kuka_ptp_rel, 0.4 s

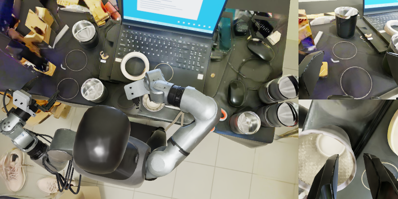R joints -117 -53 96 -26 41 44 55, 223 -58 83, -7 7 -100, 88 47 -3, 29. L joints 12 18 78 -41 -23 51 -82, 153 285 135, 90 -33 -28, -33 -94 4, 82. Camera 90 -81 1007, 11 2 -99, 22 -98 0

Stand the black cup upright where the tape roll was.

R: PTP_REL {A1 -0.33, A2 0.05, A3 0.05, A4 0.35, A5 0.06, A6 -0.35, A7 0.70}
R: GRIP(0.0)
